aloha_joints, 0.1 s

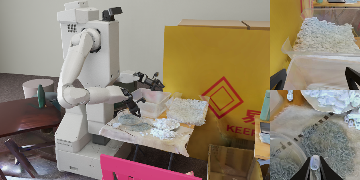R joints -16 -56 66 124 -72 -35 -41, 360 -106 81, 44 29 -85, 51 -86 -3, 14. L joints -32 4 3 -127 4 27 -1, 441 247 181, 93 1 -37, 0 -100 -1, 89. Camera 893 -1730 902, -31 89 -34, 94 33 0
[-0.553, 0.066, 0.054, -2.210, 0.071, 0.464, -0.009, 0.99, -0.287, -0.977, 1.154, 2.163, -1.265, -0.616, -0.715, 0.15]

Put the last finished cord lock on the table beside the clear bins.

[-0.553, 0.066, 0.054, -2.210, 0.071, 0.464, -0.009, 0.99, -0.295, -0.876, 1.144, 2.101, -1.265, -0.571, -0.753, 0.09]
